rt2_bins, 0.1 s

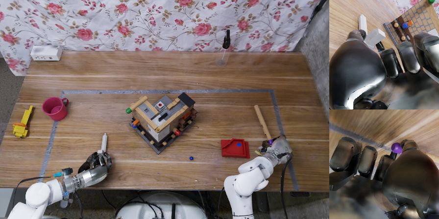R 522 -450 51, 59 0 -81, -15 98 -11, 17, tips 3 -158 236, 3 -184 238, 9 -150 145, 31 -152 139, 49 -153 126. L 450 261 45, 94 4 -33, 5 -100 0, 27, tips -33 153 225, -31 189 223, -17 159 128, 3 163 122, 21 171 111. Camera 109 -12 1041, 49 1 -87, 2 -100 0

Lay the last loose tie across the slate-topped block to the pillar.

0 128 128 128 128 128 128 255 128 128 128 128 128 128 128 128 128 128 128 128 128 128 128 128 129 128 128 128 128 185 128 128 128 128 128 128 128 128 128 128 128 128 128 128 128
